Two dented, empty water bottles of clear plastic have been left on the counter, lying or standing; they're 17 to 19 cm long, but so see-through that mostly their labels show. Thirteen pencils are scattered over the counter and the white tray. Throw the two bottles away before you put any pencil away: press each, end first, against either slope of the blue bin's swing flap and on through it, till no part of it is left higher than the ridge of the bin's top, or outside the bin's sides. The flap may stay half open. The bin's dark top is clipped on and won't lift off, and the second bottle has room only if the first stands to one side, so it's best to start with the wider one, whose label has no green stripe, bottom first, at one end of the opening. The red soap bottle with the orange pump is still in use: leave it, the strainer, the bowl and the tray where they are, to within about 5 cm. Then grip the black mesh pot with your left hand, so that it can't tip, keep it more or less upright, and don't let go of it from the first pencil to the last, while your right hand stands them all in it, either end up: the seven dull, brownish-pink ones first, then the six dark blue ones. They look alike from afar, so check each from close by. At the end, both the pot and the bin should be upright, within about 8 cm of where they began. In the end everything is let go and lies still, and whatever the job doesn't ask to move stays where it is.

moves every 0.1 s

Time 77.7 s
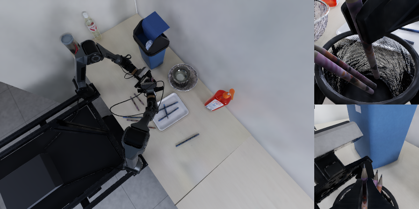C576 R488695342491531595600501510007 L489712339572541444439500421086

R504507501
R504504502
R504503502
R504502502
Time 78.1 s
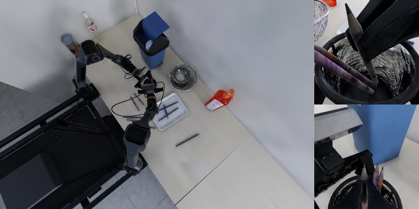C576 R488699342491530595600501510007 L489712339572541444439500421086

R504502502
R504500502
R504499502
R504499501
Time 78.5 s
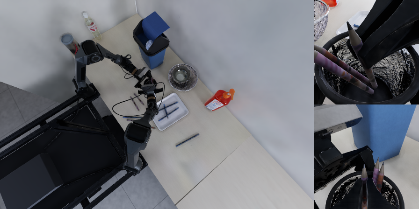C576 R488701342491530595600501510007 L489712339572541444439500421086

R504498501
R504496501
R504495502
R504495502
R504495502
R504495501
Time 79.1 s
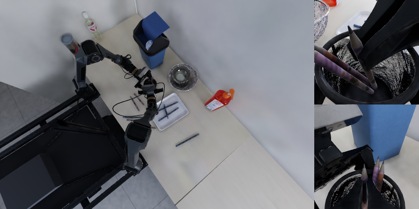C576 R488701342491530595600501510007 L489712339572541444439500421086

R504495501
R503496501
R503496501
R502496501
R502497501
R501497501
R501497501
R501497501
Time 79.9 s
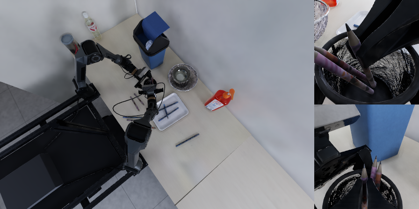C576 R489701342491530595600500509007 L489712339572541444439500421086

R500497501
R500498501
hold
hold
hold
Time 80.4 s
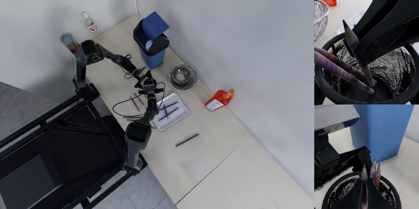C576 R489701342492529595600500509007 L489712339572541444439500421086

R500500500500499500520
R499500500500499500520
R500500500500500500514
hold
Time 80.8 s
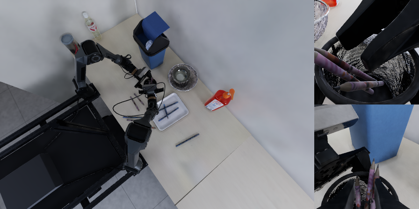C576 R490701343492529595600500509025 L489712339572541444439500421086

hold
hold
R499498496498500497500
R499496492497500495500
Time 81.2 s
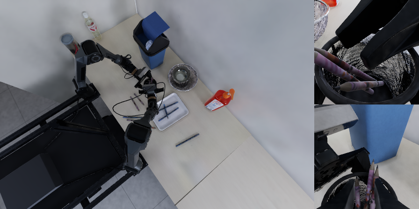C576 R490700342492530595600499508025 L489712339572541444439500421086

R498494482494500488500
R497494473492500484500
R496495465489500480500
R494495462488500478500
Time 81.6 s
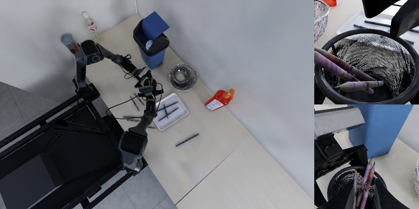C576 R490695334498537593598481509025 L489712339572541444439500421086

R492497460487499478500
R491499459486498478500
R490502457485496479500
R489504456485495479500
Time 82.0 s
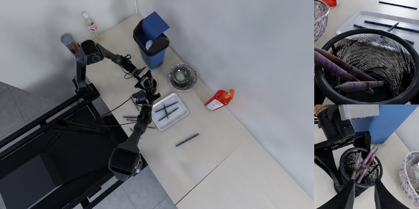C576 R487691321506549587589459517025 L489712339572541444439500421086

R488508456484493481500
R488510455483492481500
R488513455483491483500
R487515455482489483500
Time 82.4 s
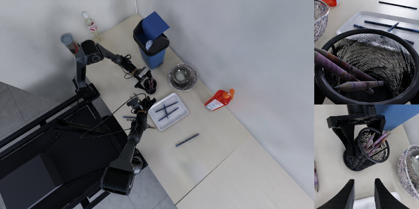C576 R484692308511560579577445532025 L489712339572541444439500421086

R487517456481488484500
R487518457481487485500
R488520459480486487500
R487522460480485489500
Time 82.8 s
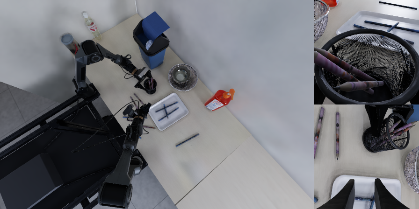C576 R480695295512572568561440552025 L489712339572541444439500421086

R486524461479485491500
R486525462479485492500
R488525464478485493500
R488526466478485494500
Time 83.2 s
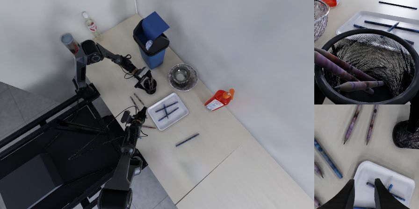C576 R477701285509584553545449574025 L489712339572541444439500421086

R488526468478485496500
R489525470477486497500
R489526472476486498500
R490525475477487499500
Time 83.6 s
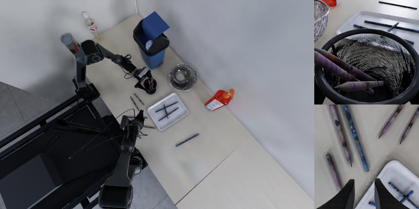C576 R474707276506594534530466589025 L489712339572541444439500421086

R492519482483490499500
R493517486484492500500
R494517488485493501500
R494516488485493501500
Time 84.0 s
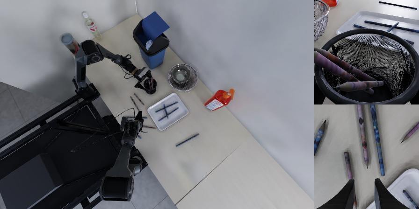C576 R473712272504598519522480596025 L489712339572541444439500421086

R495513489488495501500
R496512490489496501500
R496512491489496502500
R495513491489495502500
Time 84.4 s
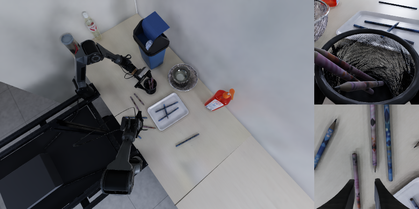C576 R472714271503599511517489598025 L489712339572541444439500421086

R495512491490496502500
R496511492490497501500
R497510493491498501500
R498508494493499501500
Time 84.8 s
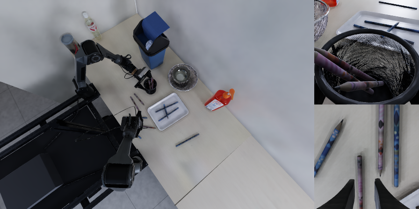C576 R471716270502600504514495599025 L489712339572541444439500421086

R498506494495499501500
R498505494496499501500
R497505494496499501500
R497505494496500501500
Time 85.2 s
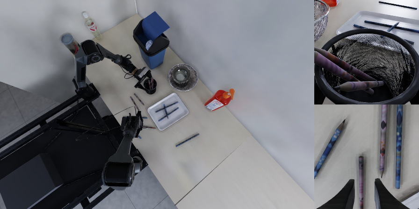C576 R471717270502600503513497599025 L489712339572541444439500421086

R498504495497500501500
R499502497
R499501498
hold
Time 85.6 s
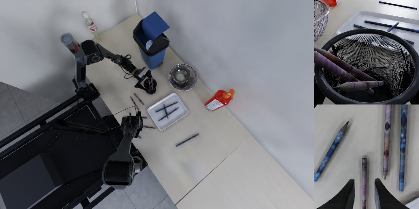C576 R471718269501600501513499599025 L489712339572541444439500421086

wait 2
R500511499
R499521499
R499527499
R499528501
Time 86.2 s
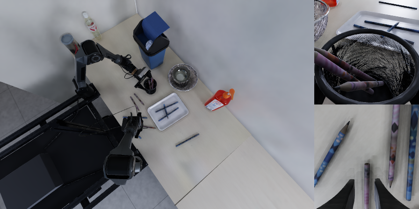C576 R471724268501600499513501599025 L489712339572541444439500421086

R499521501501500500489
R499514501501500500489
R499507501501500500494
R499504499
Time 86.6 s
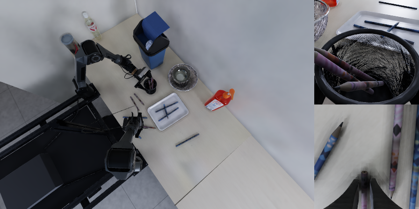C576 R471728269501600499513500599015 L489712339572541444439500421086

R499502499
R499502498
R499502498
R499502498
R499502498500500500485
R499502498500500500485
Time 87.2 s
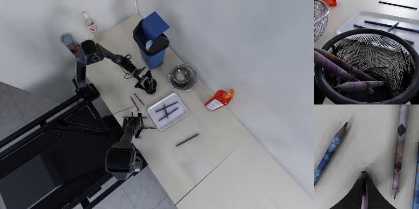C576 R471728268501600498513502599006 L489712339572541444439500421086

R500502502502500500494
R500502502502500500494
R500502502502500500494
R500498503504501500494
R500494504507503499494
R501486507513506499494
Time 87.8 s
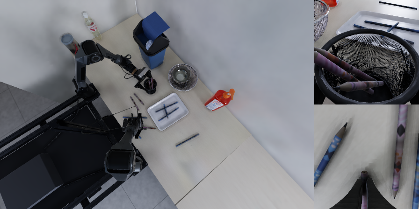C576 R470727268501600501514499599007 L489712339572541444439500421086

R502478511517509498494
R504472515521510498494
R505470519523511499494
R506470521523513500494
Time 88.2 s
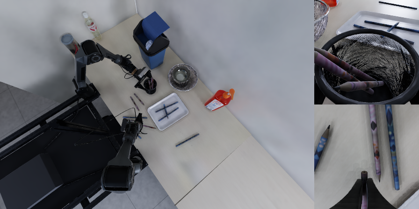C576 R471720271504598522525478594007 L489712339572541444439500421086

R506469523523513501494
R507469525523514502494
R508468527523514503494
R508468529522515505494
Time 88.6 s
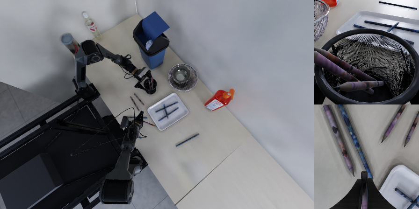C576 R473712278507590542539459582007 L489712339572541444439500421086

R509467530522515506494
R510466531522515508494
R510465533522515508494
R511463535522515509494
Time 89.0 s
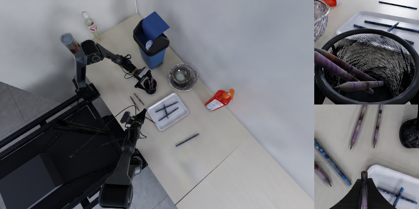C576 R475705286508581557555448565007 L489712339572541444439500421086

R511461538522515511494
R511459540522514512494
R511459540522513513494
R512461540521513515494
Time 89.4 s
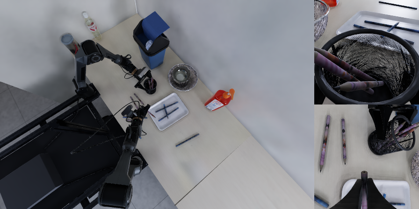C576 R478695297509569572570444545007 L489712339572541444439500421086

R512463540520512516494
R512463541520511517494
R512462542520509517494
R511463541519506518494
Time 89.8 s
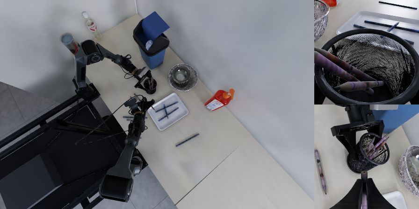C576 R482687309509556582584452524007 L489712339572541444439500421086

R510463541518506518494
R509464540517505519494
R509465540517504518494
R510466541516503519494
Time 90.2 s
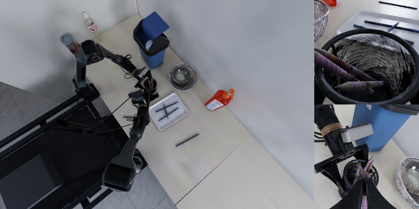C576 R485679322504544590594467511007 L489712339572541444439500421086

R510467541516501519494
R510469541515499520494
R509471541514498520494
R507481537511497518494
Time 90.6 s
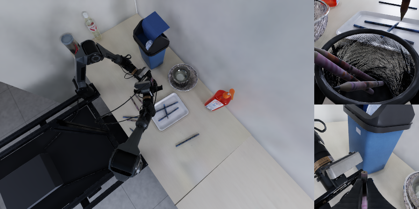C576 R488673335497532595599487507007 L489712339572541444439500421086

R505491533509497516494
R504507522507498510494
R503518514505498506494
R503525508505499502494
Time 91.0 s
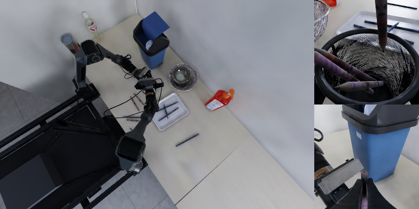C576 R488679342491527596600500509007 L489712339572541444439500421086

R503527504504500500494
R503518501504500499494
R503515501503500499494
R503511501503500500494
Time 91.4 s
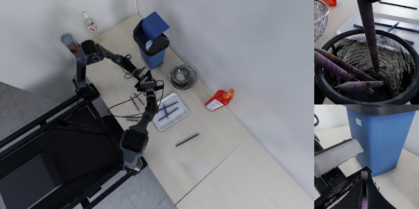C576 R488689342491527596600500509007 L489712339572541444439500421086

R503511501503500500494
R503508501503500499494
R504506501503500499494
R503504501503500499494
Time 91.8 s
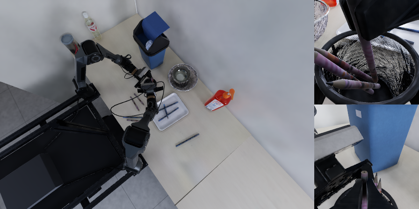C576 R488694342490526596600501510007 L489712339572541444439500421086

R503503501
R503502501503501499494
R503501501503501499494
R503500500
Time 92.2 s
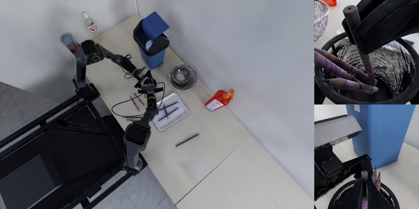C576 R489697342491526596600500509007 L489712339572541444439500421086

R502499501
R501497501
R501495501
R501493501
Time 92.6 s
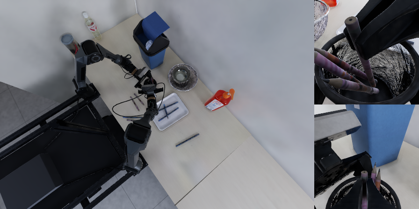C576 R489698342492526596600500509007 L489712339572541444439500421086

R501493501
R501493501
R501494501
R501495500
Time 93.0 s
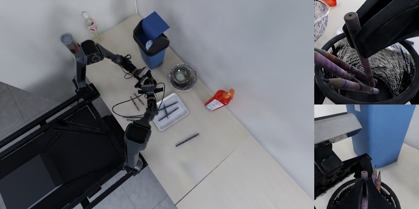C576 R489698342491525596600500509007 L489712339572541444439500421086

R502496500
R502497500
R502498500
R501498500
R500498500
R500498500
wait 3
R500499500500499500520
